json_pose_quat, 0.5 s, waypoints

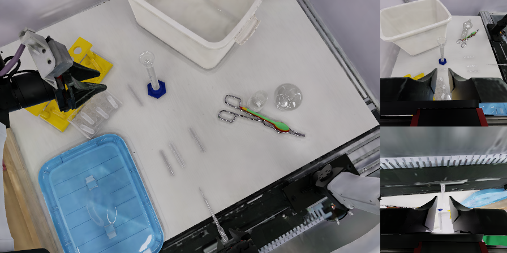R 0 -14 46, 19 10 -98, -2 100 9, 31. L 435 77 213, 1 -94 -35, -100 -1 1, 33. Camera 156 9 757, 18 -10 -98, -47 -88 1
{"right": {"position": [0.000, -0.014, 0.046], "rotation": [0.096, -0.007, 0.994, 0.048], "gripper": 0.031}, "left": {"position": [0.435, 0.077, 0.213], "rotation": [0.405, 0.586, -0.574, 0.404], "gripper": 0.033}}

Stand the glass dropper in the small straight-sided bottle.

{"right": {"position": [-0.001, -0.012, 0.019], "rotation": [0.107, -0.013, 0.994, 0.002], "gripper": 0.030}, "left": {"rotation": [0.405, 0.585, -0.575, 0.404], "gripper": 0.034}}
